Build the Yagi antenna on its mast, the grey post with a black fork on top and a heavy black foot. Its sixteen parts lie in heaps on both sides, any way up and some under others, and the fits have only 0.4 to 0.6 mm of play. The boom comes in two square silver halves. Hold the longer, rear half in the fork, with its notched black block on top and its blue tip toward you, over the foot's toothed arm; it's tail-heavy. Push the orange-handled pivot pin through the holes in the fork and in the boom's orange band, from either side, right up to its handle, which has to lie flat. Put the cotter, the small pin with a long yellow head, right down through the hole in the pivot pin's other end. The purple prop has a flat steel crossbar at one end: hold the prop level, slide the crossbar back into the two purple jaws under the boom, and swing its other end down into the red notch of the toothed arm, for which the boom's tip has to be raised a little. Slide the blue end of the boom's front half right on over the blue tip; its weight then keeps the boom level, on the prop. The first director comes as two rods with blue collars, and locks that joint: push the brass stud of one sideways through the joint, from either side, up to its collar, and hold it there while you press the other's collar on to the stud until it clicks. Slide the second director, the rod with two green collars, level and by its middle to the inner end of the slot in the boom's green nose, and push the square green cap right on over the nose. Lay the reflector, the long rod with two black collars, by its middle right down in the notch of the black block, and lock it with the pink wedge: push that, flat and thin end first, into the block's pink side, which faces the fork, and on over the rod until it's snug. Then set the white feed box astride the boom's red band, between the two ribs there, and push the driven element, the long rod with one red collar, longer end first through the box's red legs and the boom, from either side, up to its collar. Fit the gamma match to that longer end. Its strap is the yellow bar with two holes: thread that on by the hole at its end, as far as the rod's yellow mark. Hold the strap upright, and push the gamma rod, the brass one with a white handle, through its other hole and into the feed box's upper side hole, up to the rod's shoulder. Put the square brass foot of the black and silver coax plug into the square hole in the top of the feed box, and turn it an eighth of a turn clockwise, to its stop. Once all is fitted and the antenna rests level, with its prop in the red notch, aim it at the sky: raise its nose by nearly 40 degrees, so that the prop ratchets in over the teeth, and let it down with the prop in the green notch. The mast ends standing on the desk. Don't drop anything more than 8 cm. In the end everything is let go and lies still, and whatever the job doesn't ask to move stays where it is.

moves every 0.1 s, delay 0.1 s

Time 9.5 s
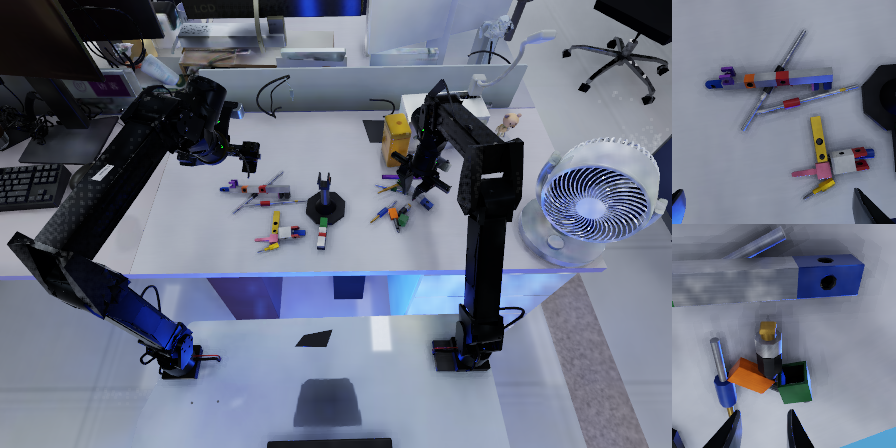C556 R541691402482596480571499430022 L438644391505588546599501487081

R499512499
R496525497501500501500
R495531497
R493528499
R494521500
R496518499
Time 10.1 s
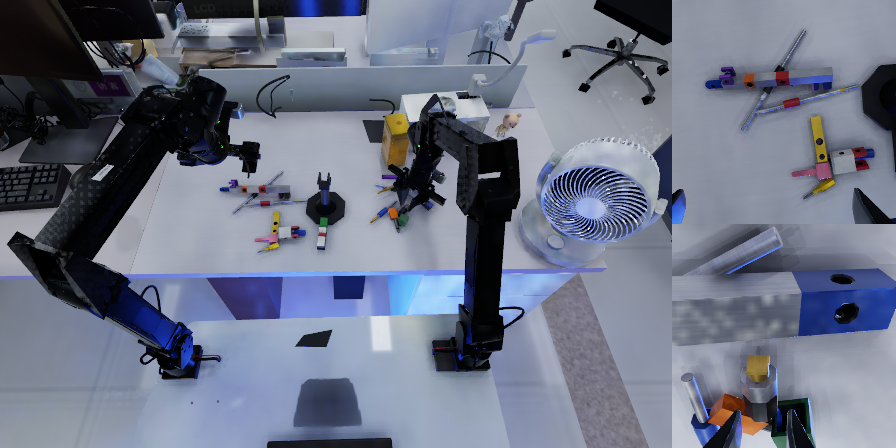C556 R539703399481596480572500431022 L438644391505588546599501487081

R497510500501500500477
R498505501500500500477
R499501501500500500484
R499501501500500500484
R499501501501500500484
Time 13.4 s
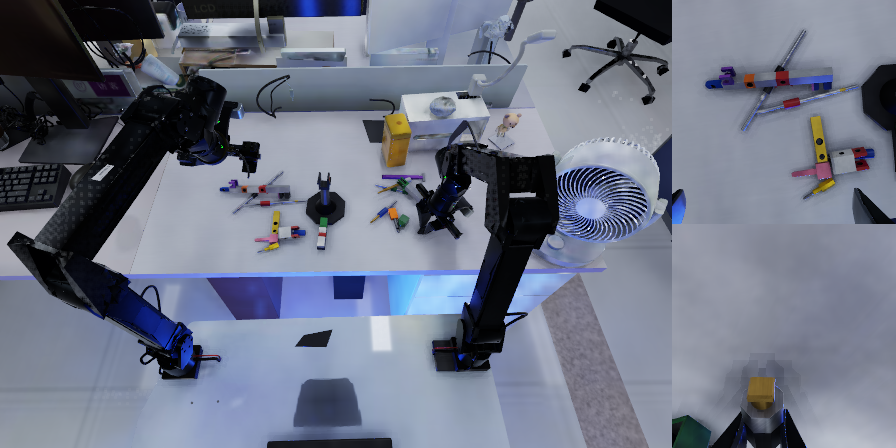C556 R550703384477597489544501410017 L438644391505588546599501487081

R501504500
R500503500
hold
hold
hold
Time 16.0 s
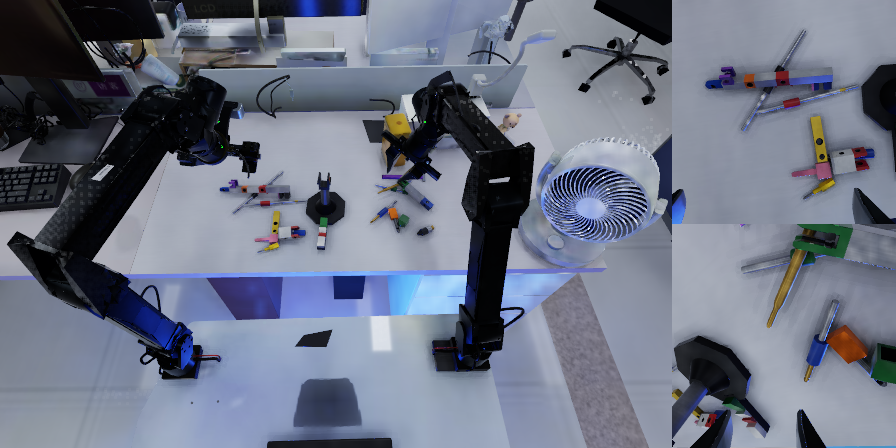C556 R524676412457590499580537452031 L438644391505588546599501487081

R447473520517469512505
R446481516518468512500
R445489513518468513500
R444504512519469513500
R444514511520470513500
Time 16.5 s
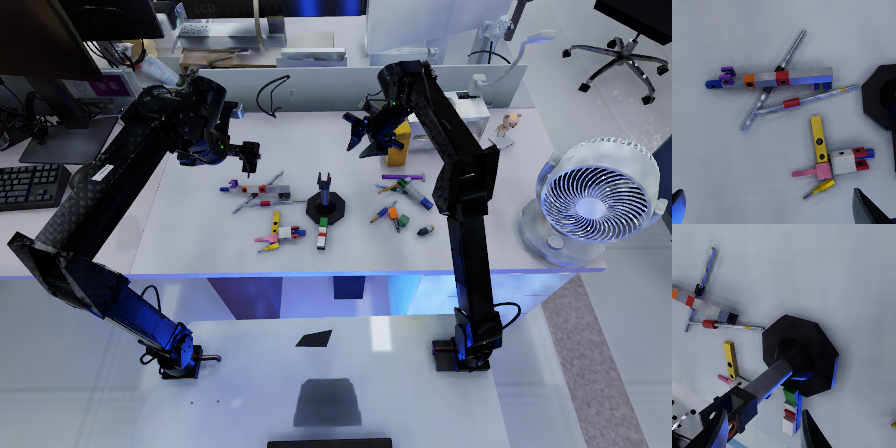C556 R499669420441581498581559505035 L438644391505588546599501487081

R442520510522470514500
R441520509524470515500
R441519505524470516500
R441518501525471516500
R443518496525472517500
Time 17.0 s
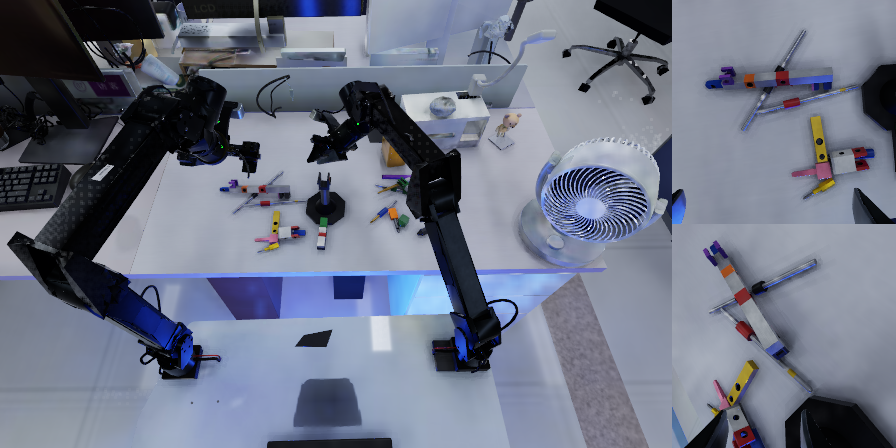C556 R472680421428568491553564555035 L438644391505588546599501487081

R443518493525472518500
R451516491522475516500
R459514489519479514500
R477503494512487510500
R490496499507494506500
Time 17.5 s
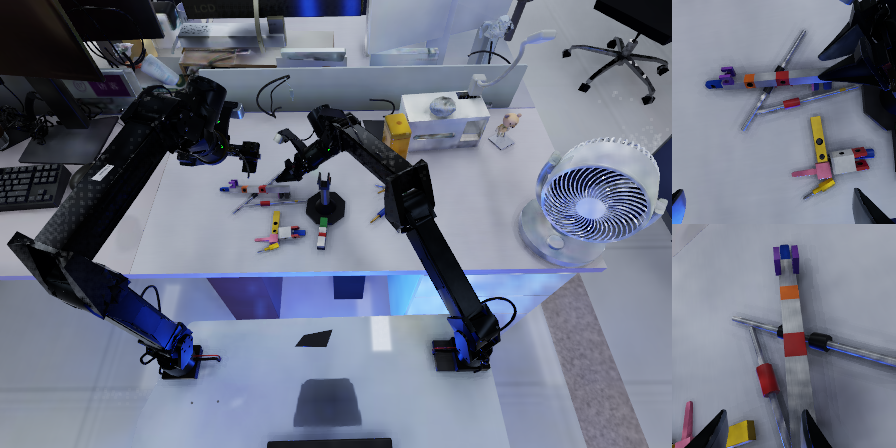C556 R453689416420557482519553582035 L438644391505588546599501487081

R497495501503498503500
R499496502502499502500
R498495502502499502500
R498496501502499502500
hold
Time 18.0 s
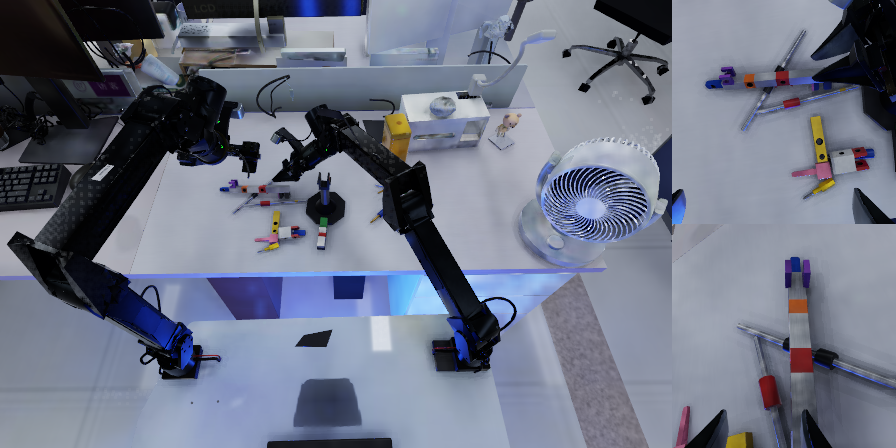C556 R451687416418555482515550585035 L438644391505588546599501487081

hold
R499497500
R499497500
R499498500
hold
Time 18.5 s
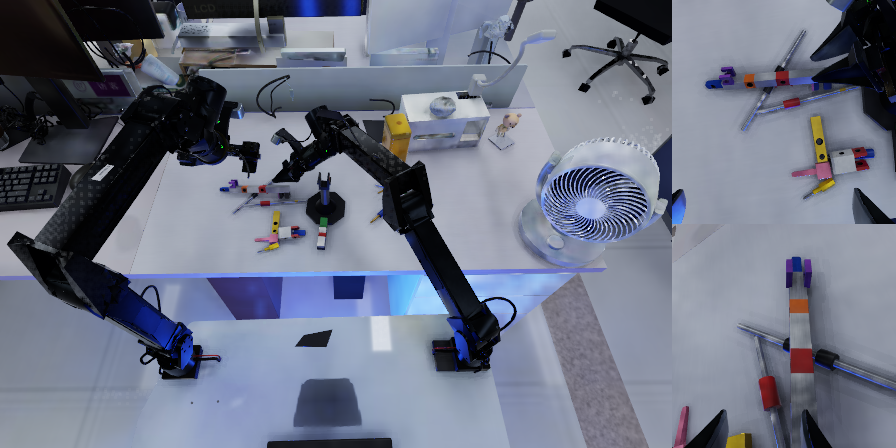C556 R451688416418555482515550585035 L438644391505588546599501487081

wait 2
R512507501
R525515501
R524513503
R516514505
R506517501502499502500
R495517496
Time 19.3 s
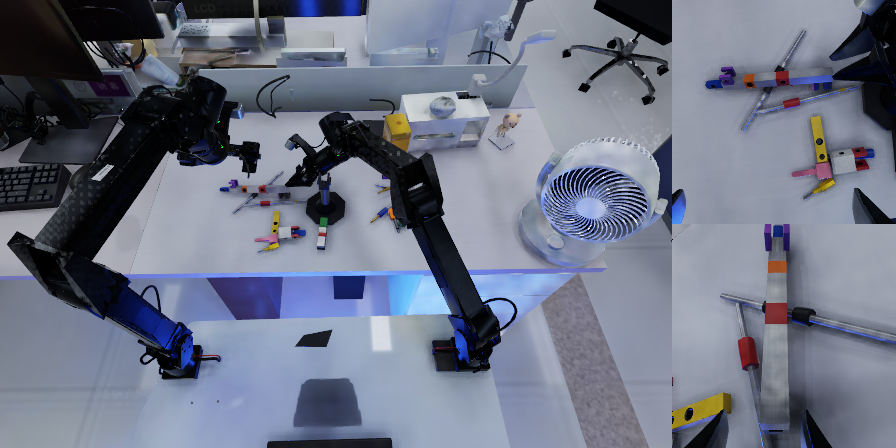C556 R459695416418554482515551585035 L438644391505588546599501487081

R489513497
R490509498500500500464
R495509498499500499464
R500506501499501499477
R502505502499501499484
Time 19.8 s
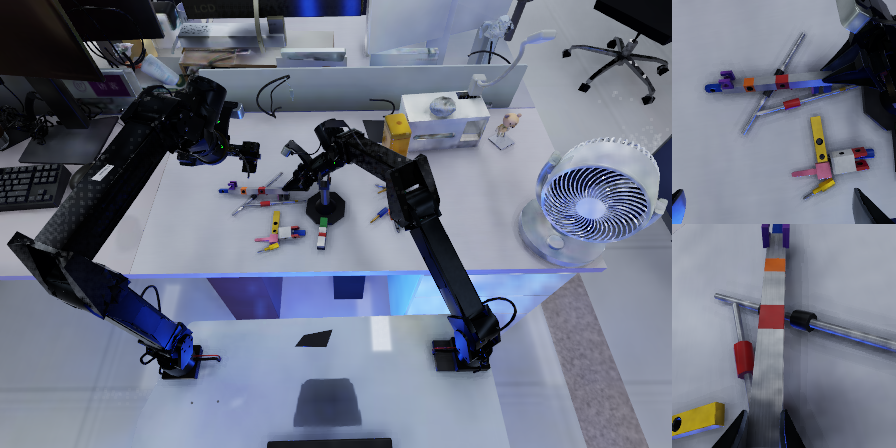C556 R456697415417553481512549586016 L438644391505588546599501487081

R501505502499501499484
R501505502499501499484
R502492501
R502480500
R502469500
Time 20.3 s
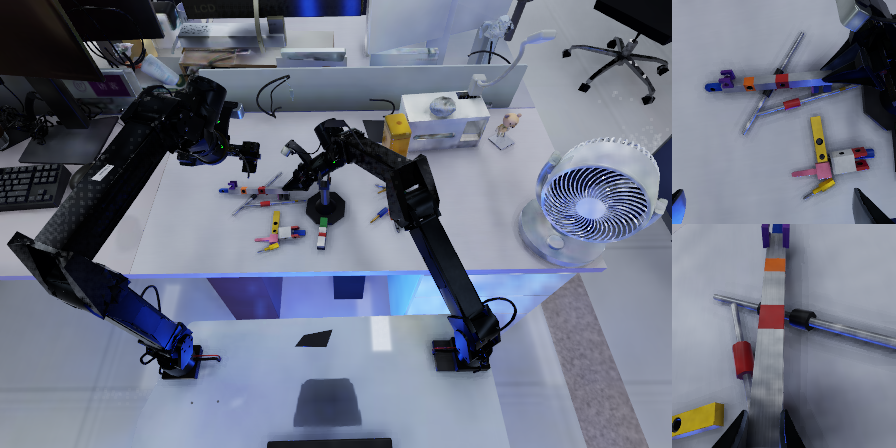C556 R456696415418554481514551585016 L438644391505588546599501487081

R500460500
R499468500
R499483499
R500494498
R499494498
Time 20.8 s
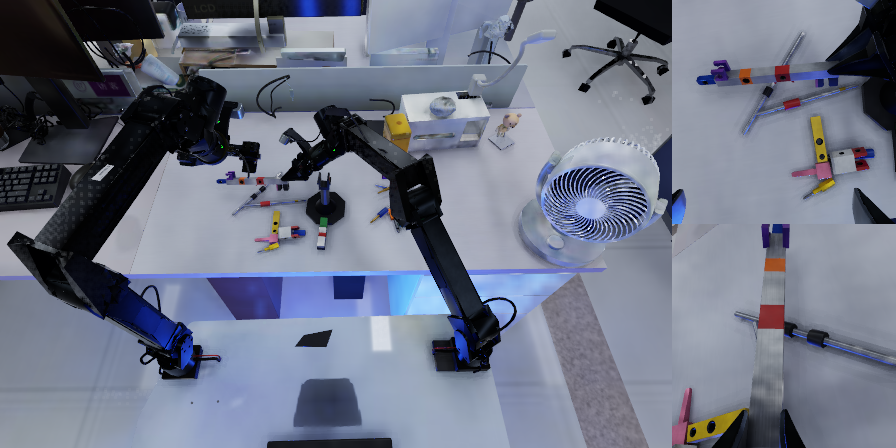C556 R457688416418555482515550585016 L438644391505588546599501487081

R499494499
R499494499
R499494499
R499494499
R499495499
R499496499
R499498499
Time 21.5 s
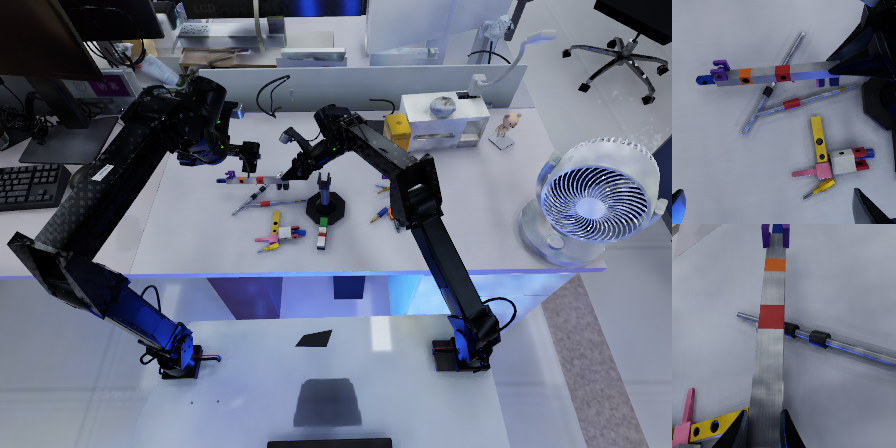C556 R457686416418554482514550585016 L438644391505588546599501487081

hold
hold
hold
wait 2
R507491504506503492490 L503501500496500492487
R513482508512506484490 L506503499491500484487
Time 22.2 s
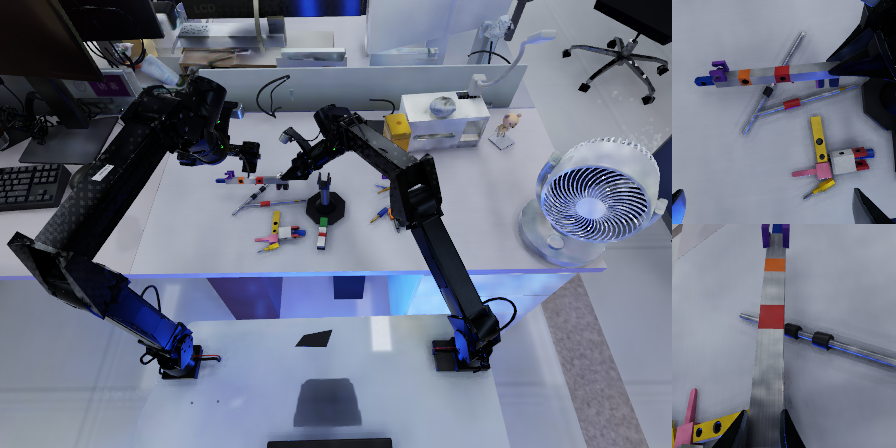C556 R457686415419556482516550585016 L438644391507589546599498487076

R525471511518509475490 L510505498486501475478
R534467511520509471490 L513508496483502471484
R535466510523509472490 L515507496482502469476
R531466510525509475490 L516505495481502469483
R508465511530506487490 L516502495482502468486
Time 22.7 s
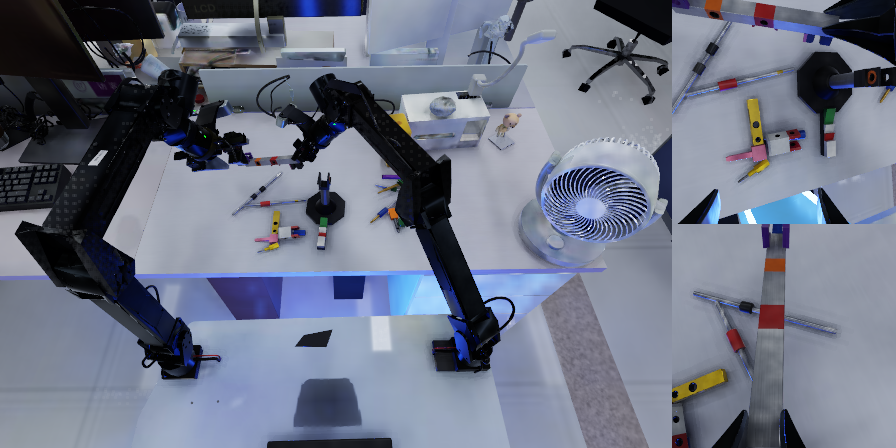C556 R468667420443581515537509592016 L442647391546585526589454493039

R489466512533504496490 L515499495482502468494
R478465510535503505490 L514498496484501469500
R479461507535503509490 L513499496485501471500
R486456500534505512490 L511498496487501476500
R491452494534507514490 L509498497489502479500
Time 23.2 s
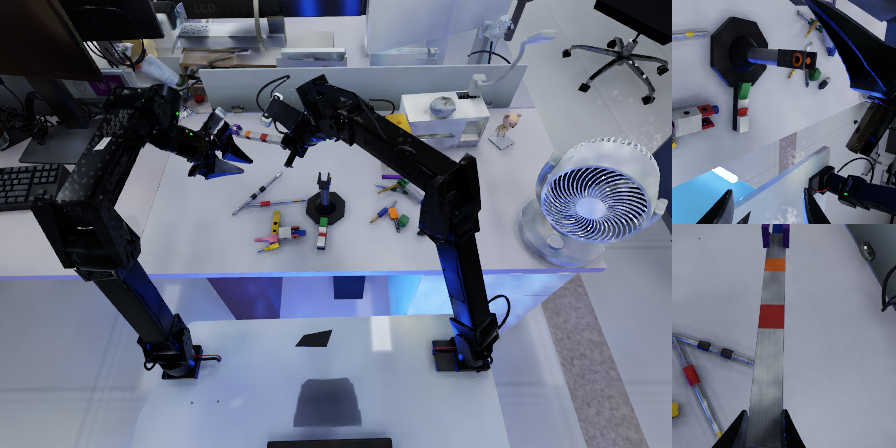C556 R461651417439561550540469586016 L447647390579561510560421509034

R495459482524512519490 L506498497494501487500
R498467473516516524490 L503498497497501493500
R499487473500520526490 L502497498499501496500
R498501477488521527490 L502497498499501497500
R501511480480522527490 L502497499
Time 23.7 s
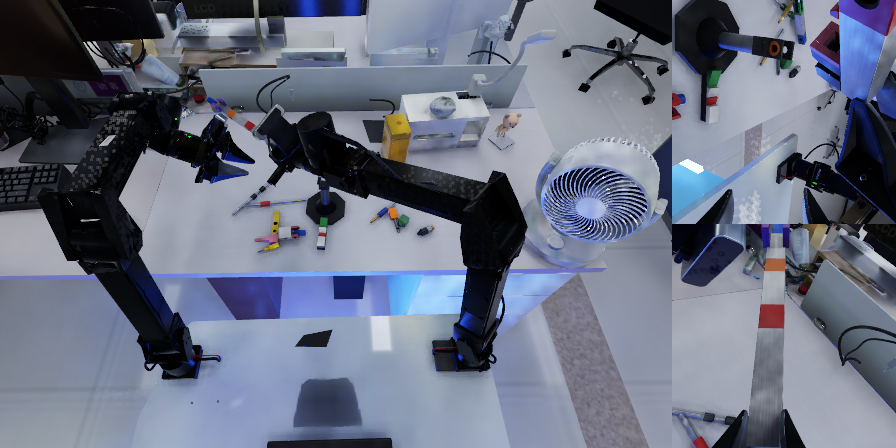C556 R458641402434533568564476573016 L448647390584554506553416512034

R502515480478522526490 L502497499
R503514480479522527490 L501498499
R504514479480522527490
R507514481482522526490
R508512483484521525490
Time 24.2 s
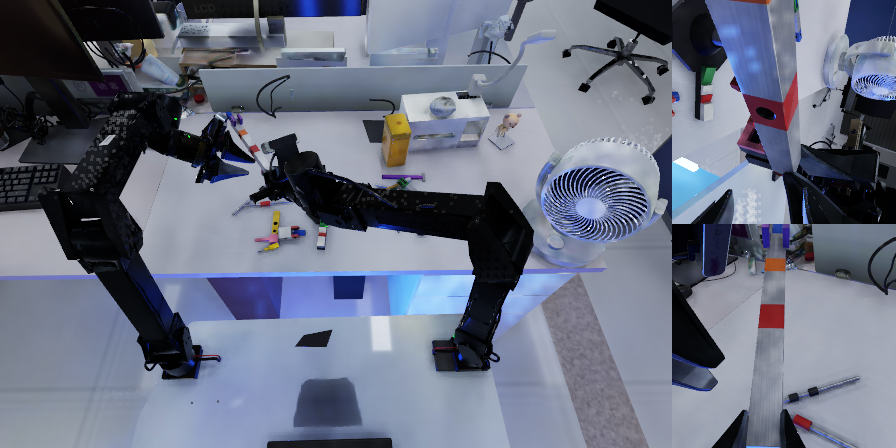C556 R457650388440536571580527554016 L448647390585552506551415512034

R509509488487519521490
R509506491490517518490
R508502498495512511490
R507500504499509506490
R506498508502507502490
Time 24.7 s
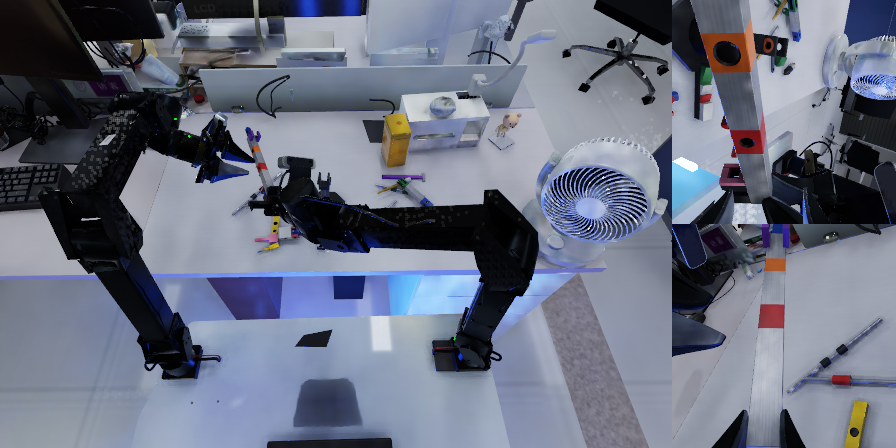C556 R459653382443536574578551535016 L448646390585552506551415512034

R506498507502506501490
R506499507502506500490
R506500507502505500490
R504500505502504500490
R502501503
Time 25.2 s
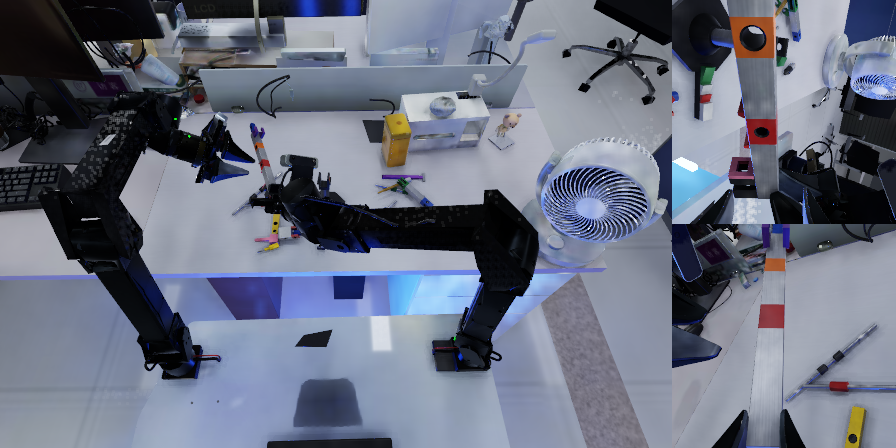C556 R460652383445534576579552533016 L448646390585552506551415512034

R502503502
R501503501
hold
hold
hold
